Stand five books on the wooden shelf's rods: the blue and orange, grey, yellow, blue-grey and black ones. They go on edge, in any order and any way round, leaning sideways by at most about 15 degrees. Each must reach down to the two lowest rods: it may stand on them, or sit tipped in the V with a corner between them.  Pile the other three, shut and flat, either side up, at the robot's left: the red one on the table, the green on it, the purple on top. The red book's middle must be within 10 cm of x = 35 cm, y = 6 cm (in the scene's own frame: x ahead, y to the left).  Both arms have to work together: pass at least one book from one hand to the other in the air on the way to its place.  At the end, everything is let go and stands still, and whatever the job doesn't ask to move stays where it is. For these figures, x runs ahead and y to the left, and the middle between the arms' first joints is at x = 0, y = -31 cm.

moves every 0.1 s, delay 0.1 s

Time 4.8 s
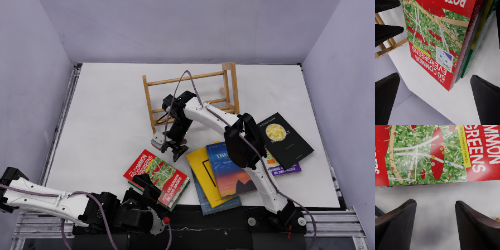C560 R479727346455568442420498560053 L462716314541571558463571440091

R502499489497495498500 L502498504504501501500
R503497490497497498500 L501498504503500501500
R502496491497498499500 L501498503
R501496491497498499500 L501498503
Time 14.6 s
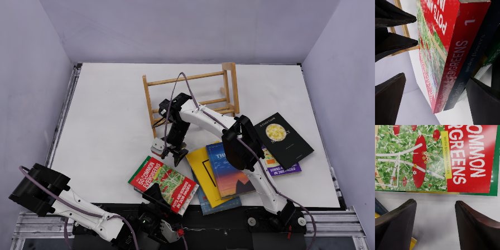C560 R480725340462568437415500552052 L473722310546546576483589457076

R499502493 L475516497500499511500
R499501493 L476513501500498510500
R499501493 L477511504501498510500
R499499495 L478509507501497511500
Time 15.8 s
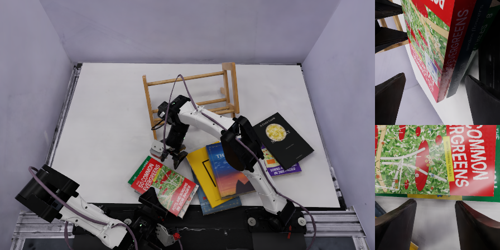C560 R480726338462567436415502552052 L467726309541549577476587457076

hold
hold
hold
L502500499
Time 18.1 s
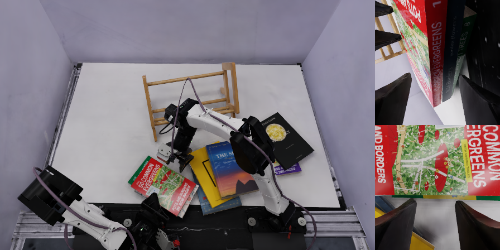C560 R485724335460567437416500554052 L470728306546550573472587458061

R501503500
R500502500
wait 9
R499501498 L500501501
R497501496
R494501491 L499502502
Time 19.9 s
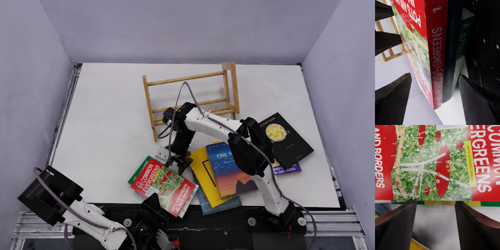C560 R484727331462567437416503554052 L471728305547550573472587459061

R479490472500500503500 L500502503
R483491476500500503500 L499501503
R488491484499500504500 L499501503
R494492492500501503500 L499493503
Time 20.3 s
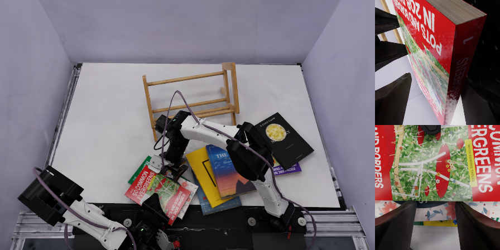C560 R479727325462568437416502554052 L471729306547550572471587459061

R497492497500501503500 L500485504
R498493498 L501478504500499499494
R498493499 L502472504500499499494
R499494499 L504470504501499499488
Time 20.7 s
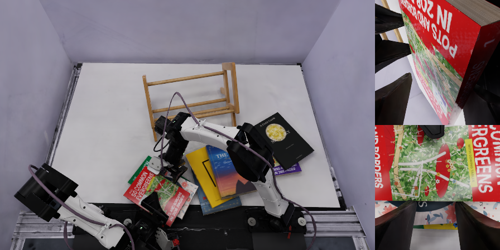C560 R479727325462568438416502554052 L470726306547551572472586457056

R500494500 L505468506502499499492
R500494501 L506468508503499499485
R500494501 L507468509503499499490
R499494500 L506474507503500499491
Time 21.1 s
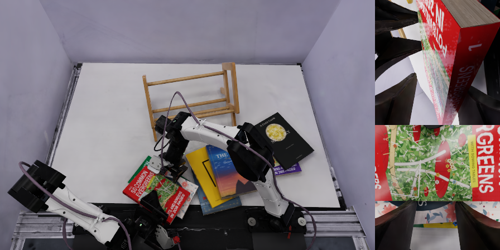C560 R480727325461568438416502555052 L471720308547552572472586456041

R499494499 L505480505503500499500
R499494498 L504486503
R499493498 L504488502
R499493498 L504488502502499498461
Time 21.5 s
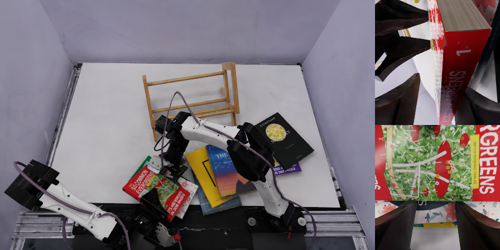C560 R480727325461568438416502555052 L471718308547552572471586457039

R499493498 L504488502502499498461
R502473503 L501470497501499498474
R506454508 L497453492501500498485
R506456508 L497457492501500498485
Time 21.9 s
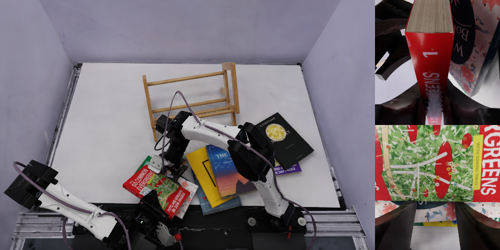C560 R480724326461568437416502554052 L472712308546552572471586457016

R505466506 L494473496501499498485
R507484500 L489492504503498502490
R505495497498500497500 L490498506504498502490
R502498499 L495498504503499500490
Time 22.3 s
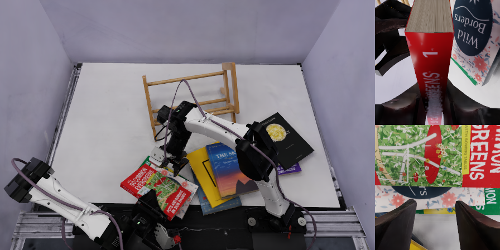C560 R481716328459567438416499554052 L472706306547552571471585457016

R501498500 L497498502
R500498501 L499499502
L499498502
R500502501 L500498502
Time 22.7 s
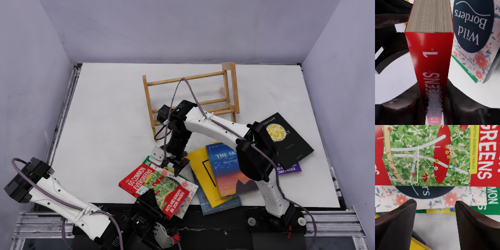C560 R481715327460567438416500554052 L471706306546552572472586457016

R500503501 L500499502
R500504501
R499504501
R499504501
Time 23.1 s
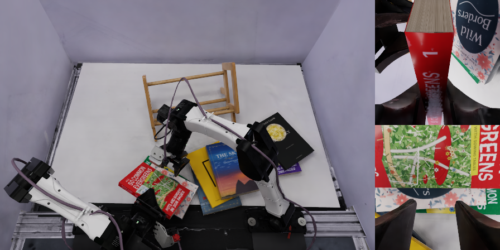C560 R481714327460567438416500554052 L471705307547550573473587458016

R500504501
R500504501
R500504500
R500503500
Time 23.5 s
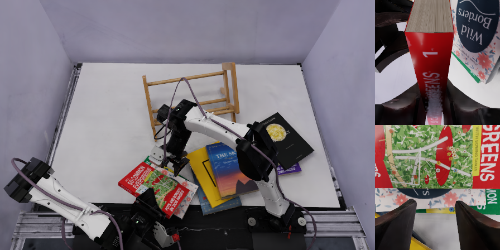C560 R481715327460567438416500554052 L471705307547550573472587458016

hold
hold
hold
hold
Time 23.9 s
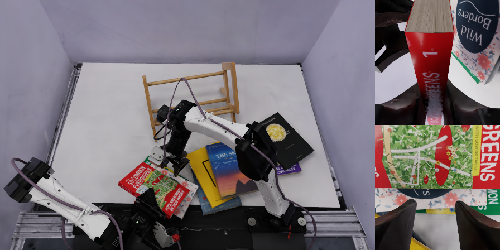C560 R481715327460567437416501554052 L471705307547550573473587458016

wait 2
L491495499494500506490
L482490499488500512490
L471486502483499517490
L464484503479499521490
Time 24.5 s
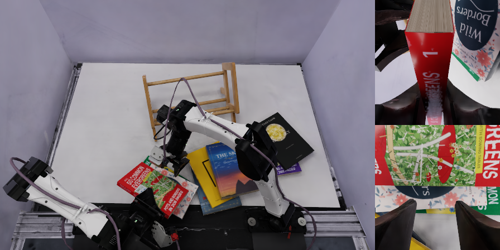C560 R481715327460567437416501554052 L468703307545556570470583453016

L457489510482497523490
L452495515485498525490
L453498516488498525490
L457500520491498521490
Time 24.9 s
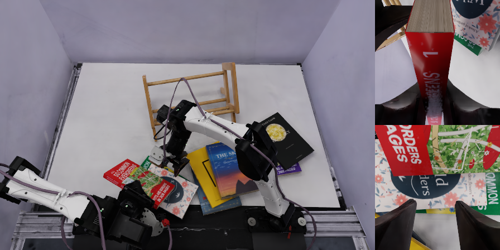C560 R481715327460567437416501554052 L456700313530570565461571441016

L462500522494498517490
L465501525496499514490
L475503517496502512490
L479508518498503511490
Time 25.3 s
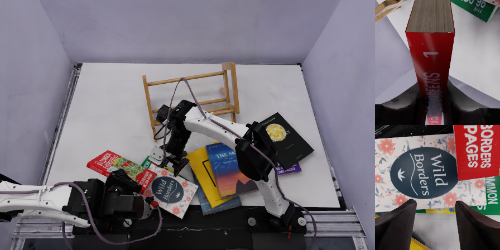C560 R481715327460567438416500554052 L443698323516573567461567437016

L485509522500504508490
L484511529501501505490
L493507523501503502490
L502504527503507500490
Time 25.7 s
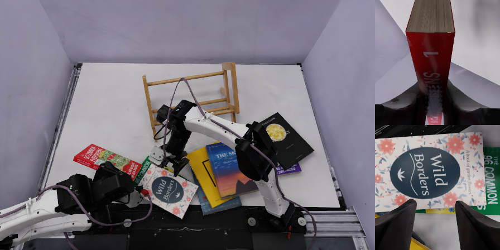C560 R481715327460567438416500554052 L431701330502571570462565435016

L509504533506510498490
L503505541508506495490
L507500535508507494490
L514496540511510492490
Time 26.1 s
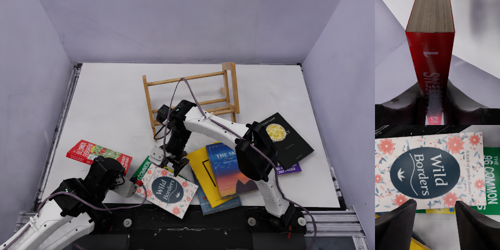C560 R481715327460567438416500554052 L423705337493569572462565434016

L517493547515512490490
L511494554518508488490
L511489546517508489490
L516485550519510488490
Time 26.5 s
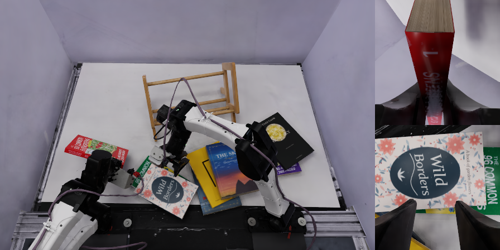C560 R481715327460567438416500554052 L419710346492566575465568436016

L516482555522509487490
L509485561525506486490
L509482552523506488490
L510477554526507487490
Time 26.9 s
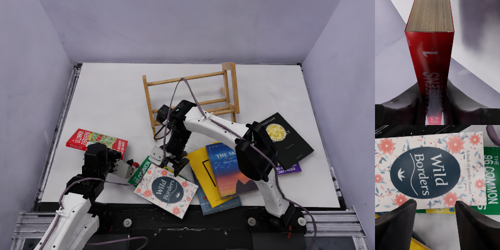C560 R481715327460567438416500554052 L417717356493563578470573439016

L510471558529507485490
L508470560531505485490
L506476560530504484490
L509477559531505482490
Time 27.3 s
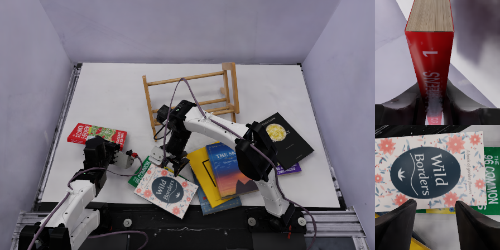C560 R481715327460567438416501554052 L414721366493556583477580444016

L510477554530506480490
L511480547528506479490
L514483536525507481490
L516485528522508483490
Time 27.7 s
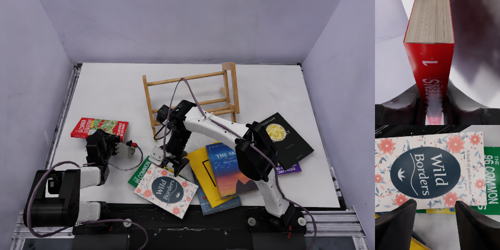C560 R481715327460567438416501554052 L413726377496546589490588454016

L516487521519509487490
L515490517516509491490
L514492515514509493490
L514496513512509494490
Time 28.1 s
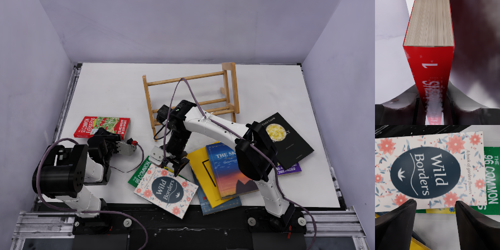C560 R481715327460567438416501554052 L414730380499539592496592461016

L514499510510509495490
L513502508508509496490
L513501506507509497490
L513500505505509497490
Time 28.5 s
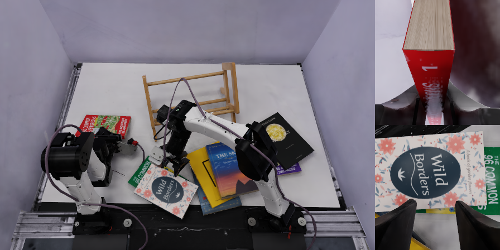C560 R481715327460567438416501554052 L414731381499533594497594467016

L513500503497509497514
L513499503490509497506
L513500503483509497525
L513497506482508497516
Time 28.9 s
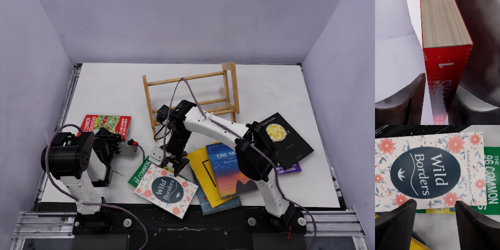C560 R481715327460567438416501554052 L414732380499540592497592460027

L513502502483508497518
L512511493482508496505
L512514486484508496500
L512508487487508496500
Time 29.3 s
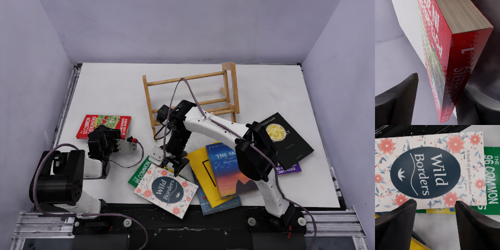C560 R481715327460567438416501554052 L414733377499555583496583445044

L512500491493507496500
L511497493496507495500
L510495490499507495500
L510495488501507495500
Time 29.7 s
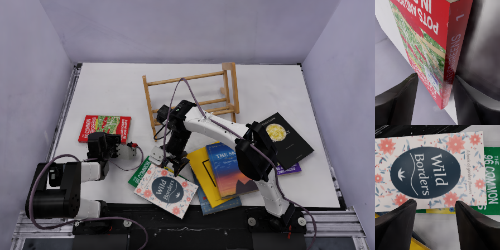C560 R481715327460567438416501554052 L414735372499563578495578437044

L510495489502506495500
L511487489501506494500
L511480488500506494500
L511482490500506494500
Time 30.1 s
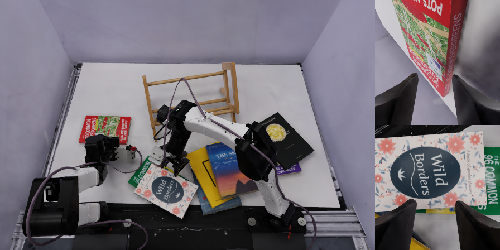C560 R481715327460567438416501554052 L413730368499561579495579439044

L511491495499507494500
L512504498496507494500
L512507501496507494500
L513502504499507493500
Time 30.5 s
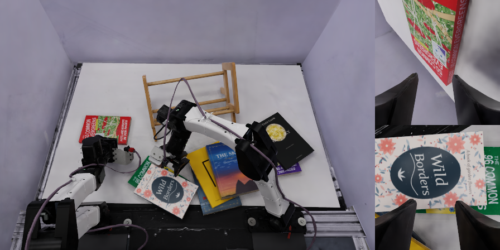C560 R481715327460567438416501554052 L413728365498562578495578438044

L513499507501507493500
L513497507501507494500
L512495508502506494500
L511493508503505495500
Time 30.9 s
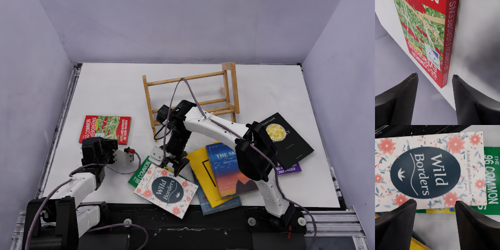C560 R481715327460567438416501554052 L414729365502563577495577437044

L508494506503504496500
L505497503501503498500
L503498502
L501498502
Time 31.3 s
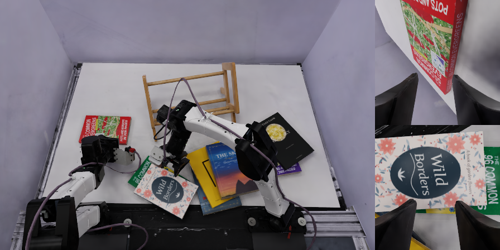C560 R481715327460567438416501554052 L416728366507562578496578438044

hold
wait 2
R503499502498507497500 L501495497501498501500
R507499505495514494500 L503490495501497501500
R508498506493520492500 L506486492501496501500
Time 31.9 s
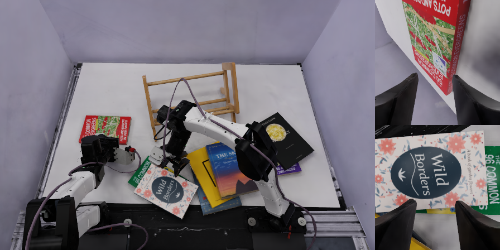C560 R482717327461567437418505557052 L417727366507561579495579439044

R507491510494524492500 L507486489501495501500
R504486511495525493500 L508490485499494501500
R502484510495526493500 L507494482497494501500
R501487509495526493500 L508497479497494501500
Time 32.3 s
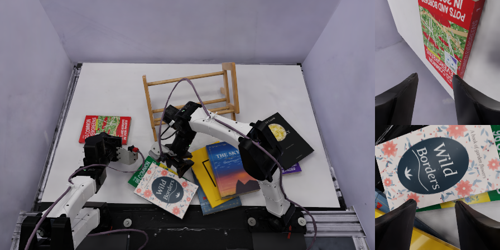C560 R486717328455568442434519573052 L422721364507558581494582442044

R501491510494526492500 L508497479497494501500
R501492511495527491500 L510498477497495501500
R500492512496527491500 L511500475496495501500
R500492511496527490500 L511501474496495501500
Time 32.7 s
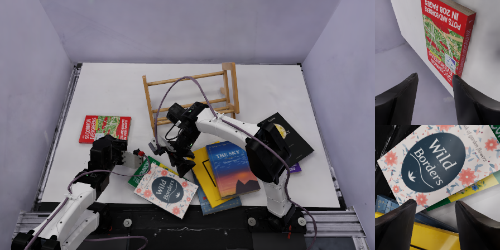C560 R488717329450569448456532584052 L428718359508557581493582443044

R499491511497527491500 L511500474496495502500
R499492511497527491500 L510500473497495502500
R499493511497527491500 L509500473497495502500
R498493512498527491500 L509500471498495502505
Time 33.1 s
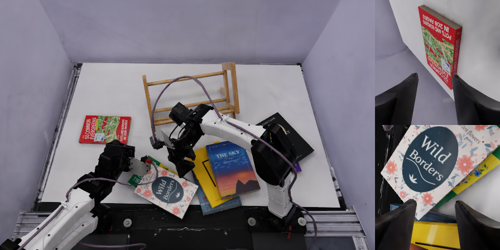C560 R489717330447573456482541589052 L436717353512558580490581442044

R498492512498528491500 L508500471498495502505
R498492512498528491500 L508499471499495503505
R498491511498528491500 L506499471499494503500
R497491511499528491500 L505499472500494503500
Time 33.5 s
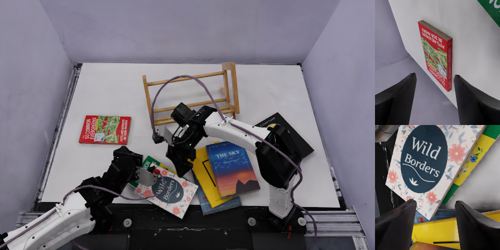C560 R490717331447577465510546588052 L445716344518559579487581443049

R496492511499528491500 L504499472500494503500
R496492510499528491500 L503498473501494503500
R496492510499528491500 L503497473502495502500
R496492508499527491500 L502496474503495501500
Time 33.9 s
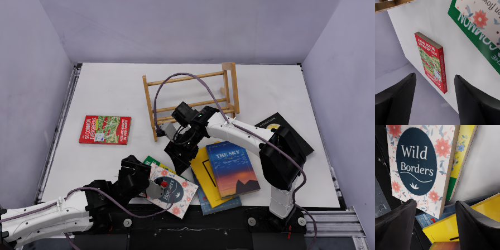C560 R491717333450583475538547579052 L453715334522561576483579441049

R496492507499527492500 L502495475504495501500
R495492506499527492500 L501495476505495501505
R495491506499527492500 L502494477506496500505
R495491507499527492500 L502493478507497500505
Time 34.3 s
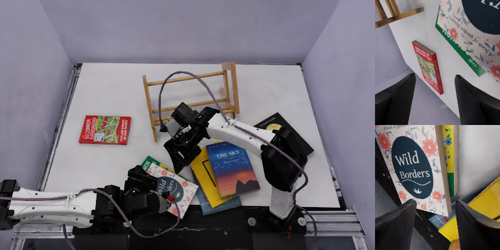C560 R492717333454587482561545565052 L459716324525563574479578441053

R495491506498527492500 L502492479507497499500
R496491506498527491500 L502491481508498498500
R496491506497527491500 L503491482508499497500
R495491506497527491500 L502491484509499497500
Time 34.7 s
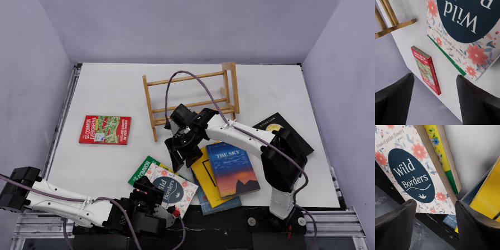C560 R492718333461591488580540545052 L464716315528563573476578442055

R494492507497527491500 L503491485509500497500
R495495507496527491500 L503490486510501497500
R495499507495527490500 L503491487511502497500
R496503507494527489500 L503491489511502497505
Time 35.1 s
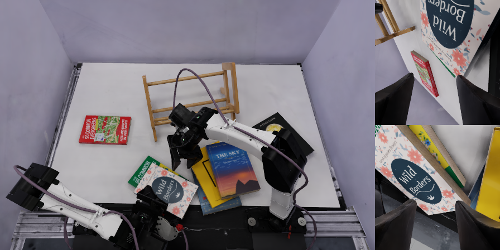C560 R492716334466594492591535521052 L467717307532561572475579444055

R495507506493526488500 L504491491512502497505
R495511506493526488500 L504492493512502496500
R495513505492526488500 L504492495512503496500
R495515506492525488500 L503494498513503495500
